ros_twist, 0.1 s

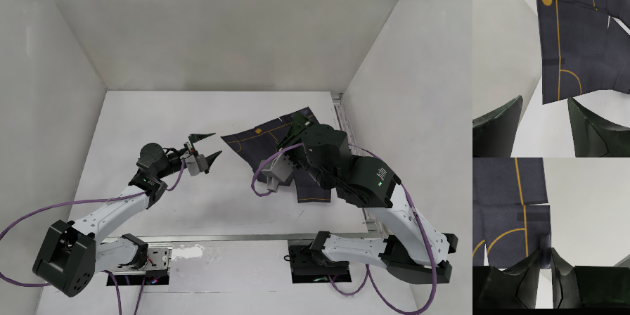R 252 -167 457, 87 27 -41, 15 64 75, 12. L 293 43 287, 38 -92 7, -68 -33 -65, 54. Camera -133 8 955, 49 -4 -87, -3 -100 3

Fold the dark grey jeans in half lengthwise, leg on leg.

right_twist: {linear: {x: 0.000, y: 0.000, z: 0.000}, angular: {x: 0.00, y: 0.00, z: 0.00}}
right_gripper: {position: 0.000}
left_twist: {linear: {x: 0.051, y: -0.065, z: -0.014}, angular: {x: 0.00, y: 0.00, z: 0.00}}
left_gripper: {position: 0.055}
